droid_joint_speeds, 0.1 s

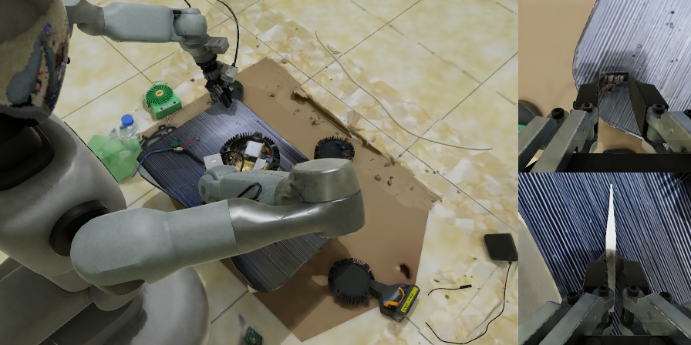R joints 38 60 -109 119 98 -22 23, 322 -29 19, 15 31 -94, 91 -42 0, 8. L joints -14 -46 65 -62 -37 28 50, 596 250 19, 14 -32 -94, -91 -41 0, 24. Camera -34 -574 1187, 37 40 -84, 73 -68 0

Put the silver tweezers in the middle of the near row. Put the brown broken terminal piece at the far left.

[-0.03, 0.01, 0.00, -0.02, -0.01, 0.01, 0.00, 1.00, 0.00, -0.01, 0.00, 0.00, -0.01, 0.01, 0.02, 0.92]
